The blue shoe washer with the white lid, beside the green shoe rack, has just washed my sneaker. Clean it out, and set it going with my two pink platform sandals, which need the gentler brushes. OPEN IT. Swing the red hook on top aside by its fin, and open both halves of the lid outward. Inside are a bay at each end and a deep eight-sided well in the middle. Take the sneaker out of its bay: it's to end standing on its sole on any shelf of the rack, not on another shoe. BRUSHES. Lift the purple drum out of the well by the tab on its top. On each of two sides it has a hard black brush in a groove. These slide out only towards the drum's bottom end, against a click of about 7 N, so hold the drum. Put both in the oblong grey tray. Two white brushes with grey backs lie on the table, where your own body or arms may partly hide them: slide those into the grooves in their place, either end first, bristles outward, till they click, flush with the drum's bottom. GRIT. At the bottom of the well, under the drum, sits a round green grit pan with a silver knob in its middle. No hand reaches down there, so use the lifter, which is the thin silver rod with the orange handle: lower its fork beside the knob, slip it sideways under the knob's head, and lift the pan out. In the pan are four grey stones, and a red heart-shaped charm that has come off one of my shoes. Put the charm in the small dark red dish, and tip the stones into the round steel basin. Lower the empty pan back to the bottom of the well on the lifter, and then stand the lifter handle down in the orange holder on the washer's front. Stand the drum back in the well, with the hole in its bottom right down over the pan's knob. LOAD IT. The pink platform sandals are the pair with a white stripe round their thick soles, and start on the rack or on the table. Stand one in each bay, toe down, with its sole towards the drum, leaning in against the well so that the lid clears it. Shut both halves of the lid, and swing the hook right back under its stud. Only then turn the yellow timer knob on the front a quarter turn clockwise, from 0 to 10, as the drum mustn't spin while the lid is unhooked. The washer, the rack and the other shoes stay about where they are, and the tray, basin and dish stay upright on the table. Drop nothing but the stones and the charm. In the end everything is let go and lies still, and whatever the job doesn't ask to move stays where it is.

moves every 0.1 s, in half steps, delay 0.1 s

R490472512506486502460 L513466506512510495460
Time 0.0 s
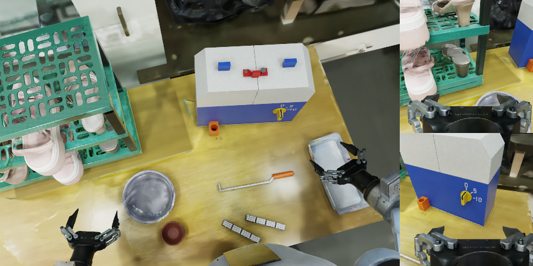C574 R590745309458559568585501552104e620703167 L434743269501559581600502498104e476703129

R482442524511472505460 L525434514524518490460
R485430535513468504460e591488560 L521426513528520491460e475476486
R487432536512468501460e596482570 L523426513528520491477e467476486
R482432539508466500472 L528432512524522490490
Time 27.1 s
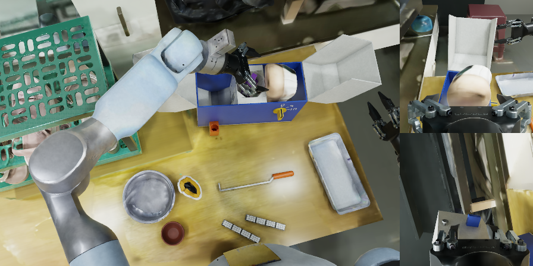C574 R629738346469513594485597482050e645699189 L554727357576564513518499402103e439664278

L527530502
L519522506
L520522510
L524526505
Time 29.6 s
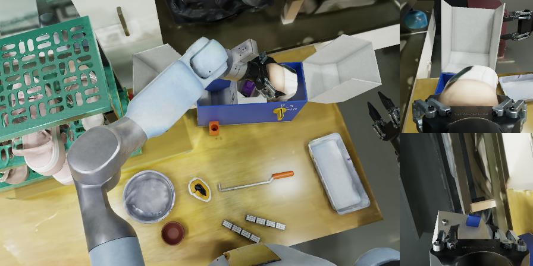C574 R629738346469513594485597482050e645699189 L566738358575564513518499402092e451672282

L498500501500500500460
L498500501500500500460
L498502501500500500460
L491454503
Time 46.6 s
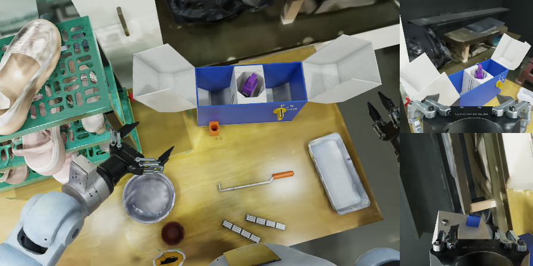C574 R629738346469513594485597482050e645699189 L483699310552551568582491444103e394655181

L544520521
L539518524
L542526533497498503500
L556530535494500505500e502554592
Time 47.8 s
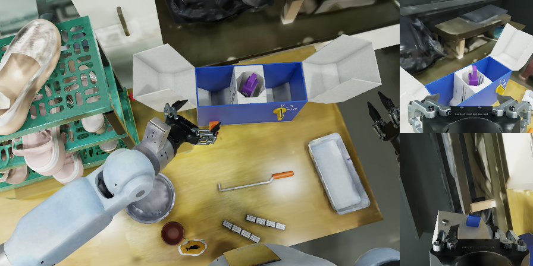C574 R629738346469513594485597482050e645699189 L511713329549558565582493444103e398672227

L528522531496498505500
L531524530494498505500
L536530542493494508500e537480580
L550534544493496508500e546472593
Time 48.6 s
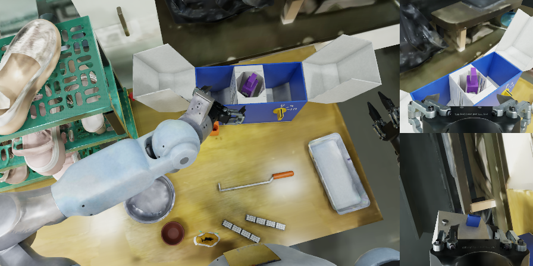C574 R629738346469513594485597482050e645699189 L528724342541567561585496447103e413670255

L522522538495496509500
L522524538496496507500
L533534543495496509500e559476555
L539538545493494508500e568468560
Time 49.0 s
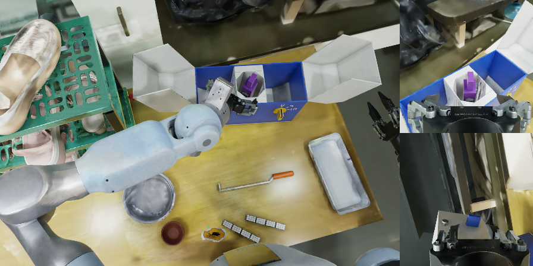C574 R629738346469513594485597482050e645699189 L535730350536572559586498449103e423667267

L523524536496496507500
L509524532
L508528529
L510530524e528484519
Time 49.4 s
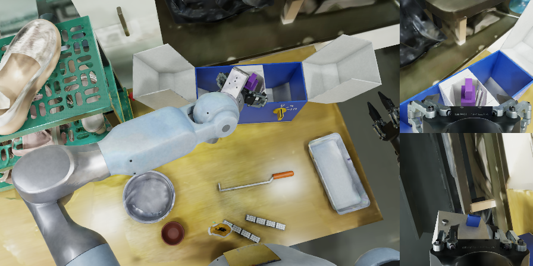C574 R629738346469513594485597482050e645699189 L539735356533574558587500450103e432663274

L509524519e524476518
L503518518
L502514513
L503512511
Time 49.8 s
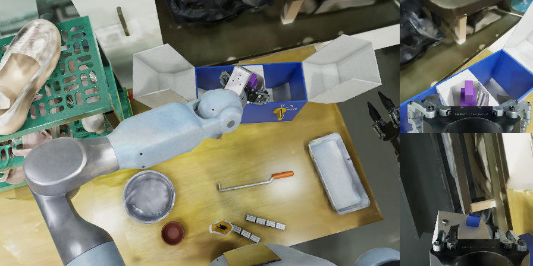C574 R629738346469513594485597482050e645699189 L541739359533574558587500450103e436662277

L503510509e512488508
L503510509e514484508
L501508511
L501508511
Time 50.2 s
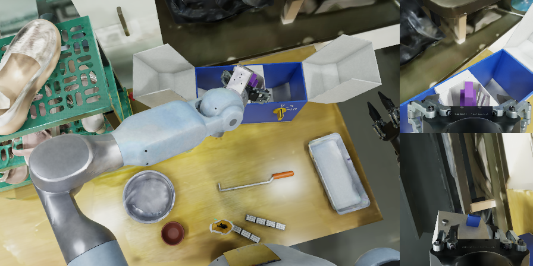C574 R629738346469513594485597482050e645699189 L542741361533574558587500450103e437661278

L500506506
L499504502
hold
hold
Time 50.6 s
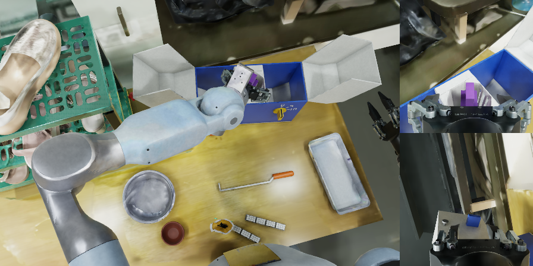C574 R629738346469513594485597482050e645699189 L543742361533574558587500450103e438661278

hold
L502502501500500500460
L504502499500502500460
L504502499500502500460
L499502502499500502460
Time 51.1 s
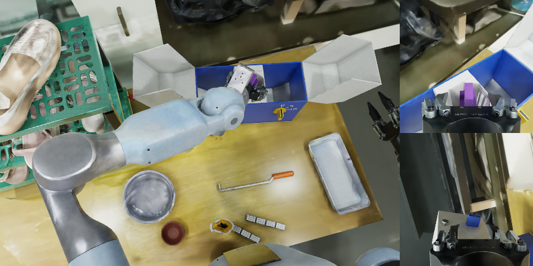C574 R629738346469513594485597482050e645699189 L543742361534574558586500450063e438660278

L499470502499500502460
L499440502500500500460
L503416505502500499465
L499420504502500501479
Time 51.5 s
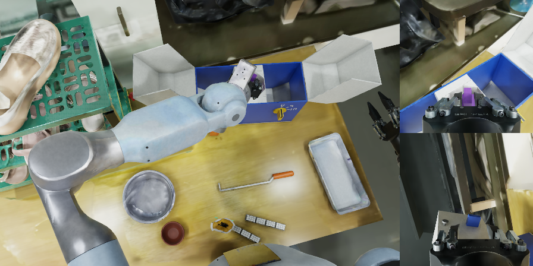C574 R629738346469513594485597482050e645699189 L543734361533575557586500450014e438656278

L501418502502500499488
L500434506504500499487
L500436506504500499487e499444496
L499428502e502434494
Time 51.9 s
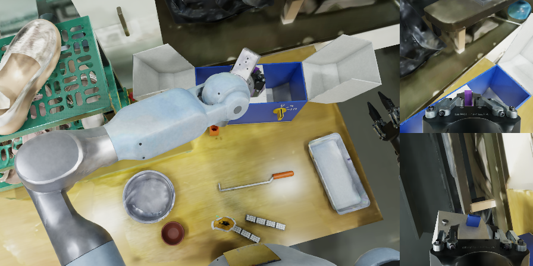C574 R629738346469513594485597482050e645699189 L543722360533575557587500450014e437649277

Re508492502 L500412508
Re508492502 L500436506
L500440506
L499442502e505444491
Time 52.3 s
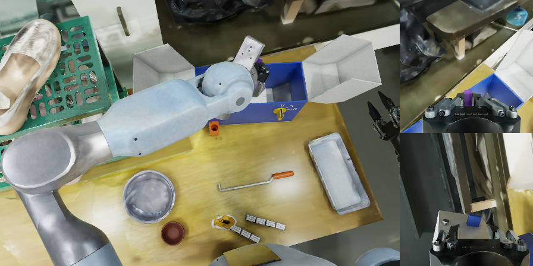C574 R629738346468513594485597482050e646698189 L543711360533575557586501449014e437639276

L503436505e508436488
L500446506
L501460502
L501466502
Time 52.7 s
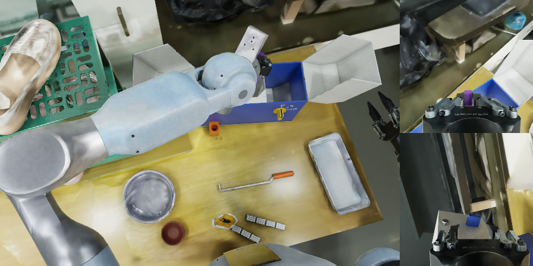C574 R629738346468513594485597482050e646698189 L543702360533575557586501449014e438631274

L501472504e509458490
L501476502499496496490e509458490
L502480501500492494490
L504482499498492491490
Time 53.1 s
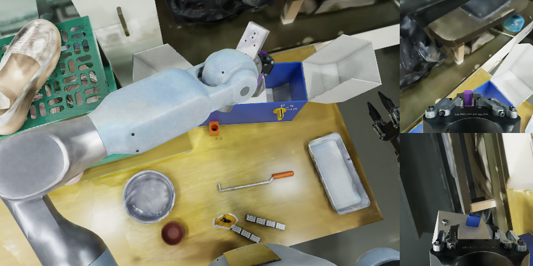C574 R629738346469513594485597482050e646698189 L543698360533574558588498452014e439626273

L506484493498494493490
L508480494498494491490e500482492
L511482491498494491490e502480492
L508486494500496494490
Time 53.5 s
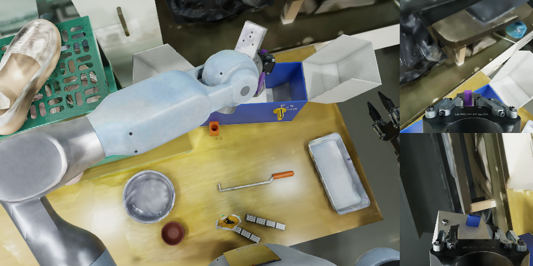C574 R629738346469513594485597482050e646698189 L544696359534574558590493457014e438625273

L507490498
L505492497
L505492497
L504492499
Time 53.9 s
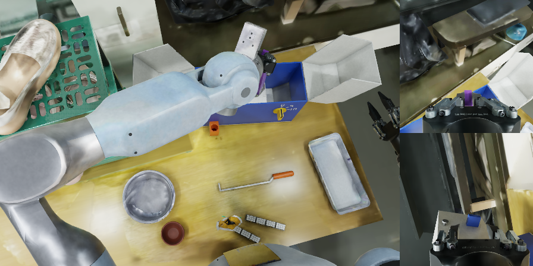C574 R629738346469513594485597482050e646698189 L544696359534574558590492457014e438624272

L504492499
L504492499
L504492499
L504492499
L504492499
L504492501
L504494501
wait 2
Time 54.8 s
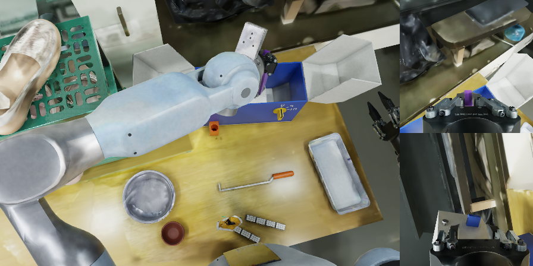C574 R629738346469513594485597482050e646698189 L545696359535573558590491457014e438624272

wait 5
L507496490495490488490
L515492477490480476490
L518498466487478473490
L517504465487476473490
R480506484507490490500 L517510463487476473490e477566508
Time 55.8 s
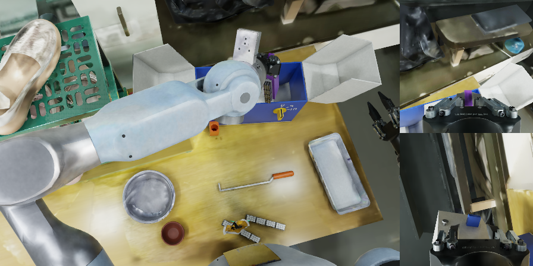C574 R629738346469513594485597482050e645698188 L547694354538571559592471475014e435629272

R458510465517482478500 L517518457485478473490e474582509
R453518455519480477500 L519530451483478472490
R453520453519480478500e511478497 L514534452483478474490
R455518455517480478500e522468504 L511546447481480473490e481594501
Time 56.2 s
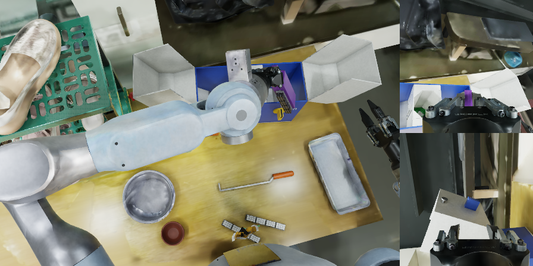C574 R619739339457504590503600496050e645697187 L550698347541569559588452495014e431642273

R452522452516480475500 L506554445480480475490e480616496
R474514474510488486500 L508540461486488483490
R478510475510488486500e516484509 L509538461487490486490
R468508468516482480500e519478512 L504556451483482480490
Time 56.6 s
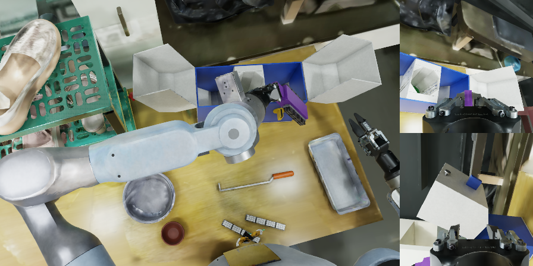C574 R611741332447502585516598508050e648694188 L550706340543569558580441512014e429658272

R476512474508488486500 L503544461486488485490e493584488
R482512478508488486500 L506542460486490485490e495596482
R470508468516480480500 L506546458482482478490
R482508478510486486500 L506542460486490485490
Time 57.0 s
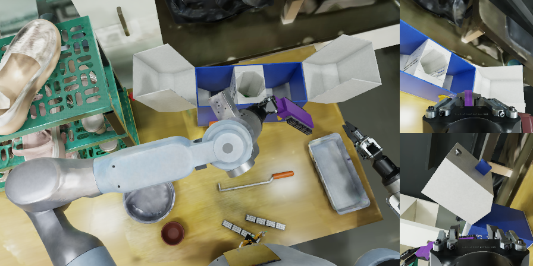C574 R605742325437501577527594521050e650691190 L549716333545570556569433529014e427672269

R485508479508488486500 L503540461486492485490e495568474
R475506472514484481500 L500548458482486482490e496588463
R482506478510488486500 L501548461483488487490
R483506478510486486500 L504544459484488485490
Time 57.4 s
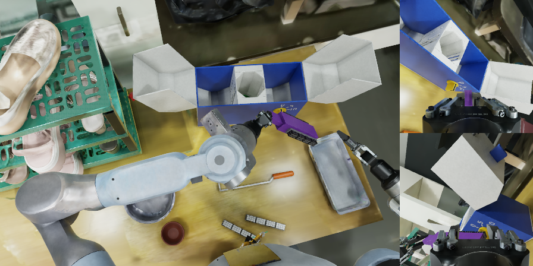C574 R601743321430502572534589531050e652689192 L549725326547572552560431542014e426686263

R480506475516482482500 L502546459483484480490
R487506481511486484500 L502544459484490485490e502576452
R487506481511486484500 L502544459483490487490e508584444
R481504473516480480500 L502548457478484481490
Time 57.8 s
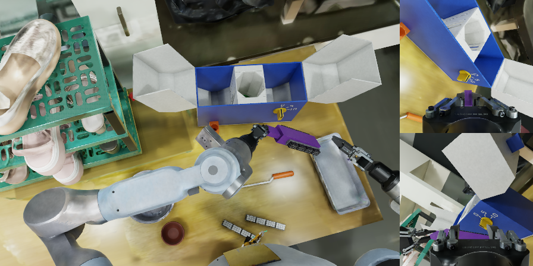C574 R596743316422504563539581544050e654687194 L548733320549572549547431555014e426698255

R489502482510486486500 L503540461484490485490
R489502482511486484500 L501538463482490484490e507560442
R479504473517480478500 L500544458477484481490e513574422
R475500472519476477500 L498558445471482479490
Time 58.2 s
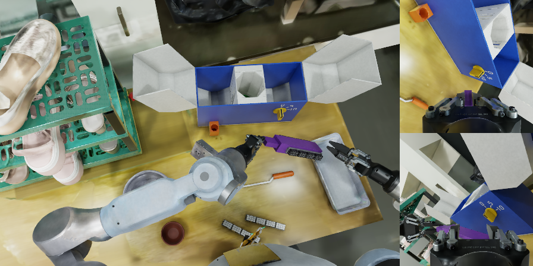C574 R593744311416509553543570557050e656684196 L546743312552573544532436570014e427710242

R477500472519476478500 L498554445471482477490
R480500475519476478500 L497544455471482479490e522562411
R482500476519476477500 L498540458470482481490e535564410
R483498478519478477500 L502536459471482479490
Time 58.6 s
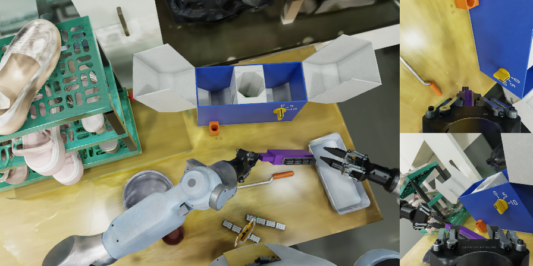C574 R588744305409517539542553574050e659681200 L545754303557574536513449585014e430722226

R482498478519478477500e507486506 L500538458468482480490
R482500478519476477500 L496540457468484480490e540542416
R482496478521476477500 L495548453468484482490e551546405
R483498478521476477500 L499548448466482482490
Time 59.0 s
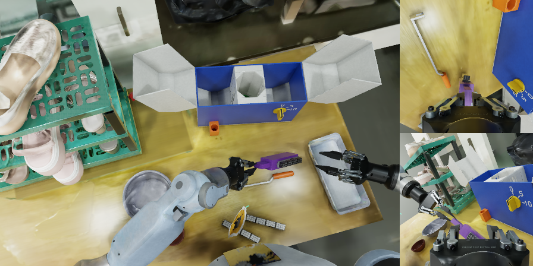C574 R584745300408528526535535587050e661677202 L543761297563572529495467594014e436729211

R485500481519478477500 L500544450466484480490
R487500486519478477500 L501528469481492488490e544522442
R487498486519478477500 L500514485492498498490e547522460
R487500488520478475500 L509500492
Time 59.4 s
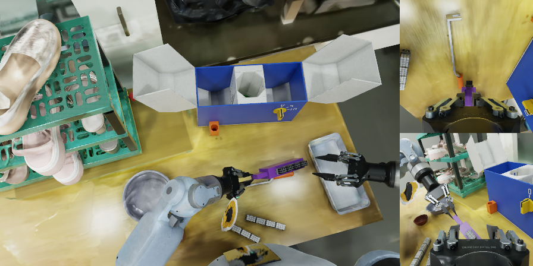C574 R582745296410541516525517595050e662673204 L542766291567571523485482597014e443734200

R485500487520478475500 L508500494
R486500490519478477500 L506500493e535514479
R490500491520478475500 L506498493e543516475
R492502493520478475500 L509498492
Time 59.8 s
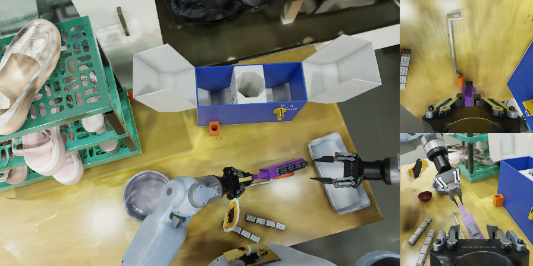C574 R580747293418556509510499599050e663670205 L542767291567571523485482597014e448736197

R489502495518480474500 L506498493
R491504495519480472500 L506498493
R489502495520478475500 L506498493e516504488
R487504496518480474500 L506498493e518506489
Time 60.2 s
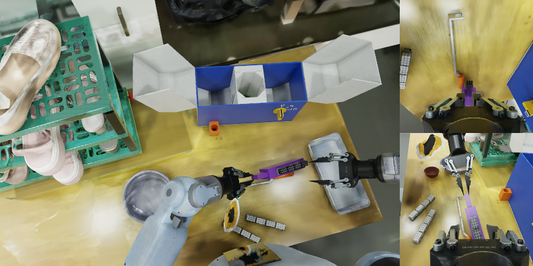C574 R578748292429570506493485599050e664668207 L542767291567571523485482597014e451737196

R487508496518480474500 L508498494
R477516500510488486500 L508498494
R472524502 L508498494
R479528500 L506498493
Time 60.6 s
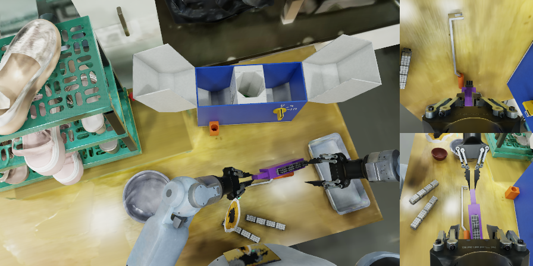C574 R574752292437577505483480596050e666666212 L542767291567571523485483597014e452737195

R484520504 L506498493
R488516505 L506500493
R492514506 L506500493
R494514505 L506498495
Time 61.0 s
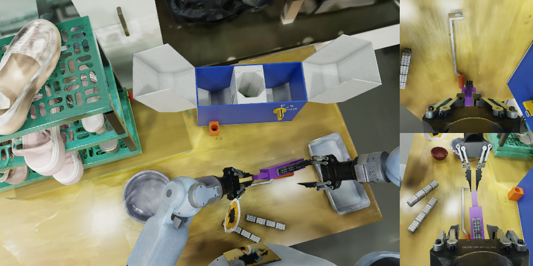C574 R571755291436577505483480596050e667665216 L543767291567571523485483597014e452737195

R496512505 L506498495
R496510507 L506498495
R496510507 L506498495
R496510507e500506506 L506498495
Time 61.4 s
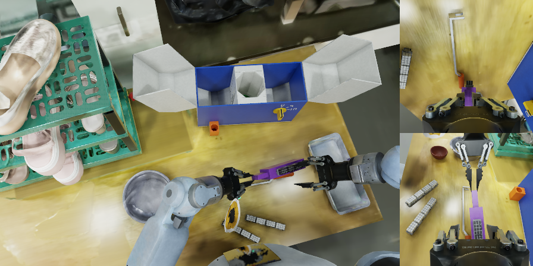C574 R569757291436577505483480596050e667665219 L543767291567571523485483597014e453737195

R498506506e499508502 L506498495
R502502507 L506498495
R503502505 L503498497
R503502505
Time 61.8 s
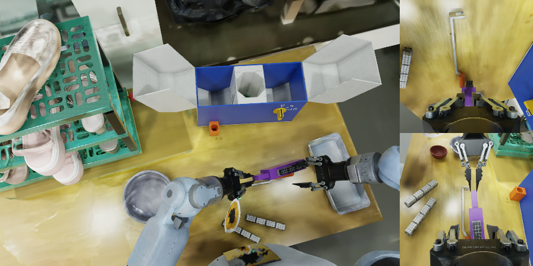C574 R569758291436577505483480596050e667665219 L543766290567570522486483597014e453737195

R505500506
R504500507
R504500507
R503500505
R503500505
R503500505
R503500505
R503500505
R503500505
R501500504
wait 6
R499528512503494511500
R498554522504486522500
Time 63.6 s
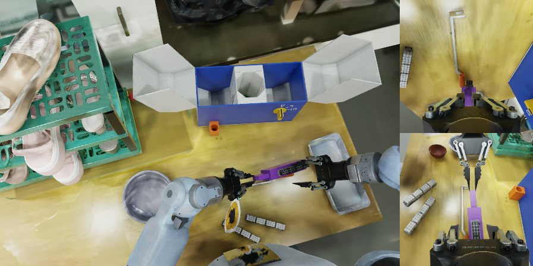C574 R568759293433574505482477595050e667664224 L543766290567570522486483597014e453737195

R507558519501490519500
R506554516499494510500
R497550512498496506500
R499546510499496502500
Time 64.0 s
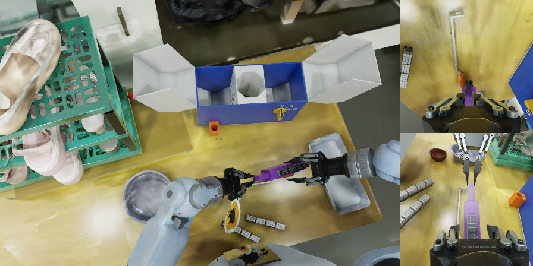C574 R566769298425566503480473594050e665656246 L543766290567570522486483597014e453737195

R507536496
R503532490
R494524498
R494520500
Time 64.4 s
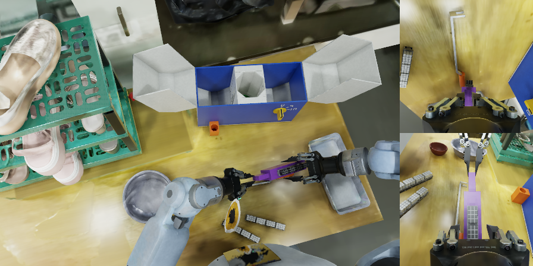C574 R566775299425567502478473594050e658647267 L543766290567570522486483597014e453737195

R494518498
R496514499
R496512499e496512507
R496512501e498514506
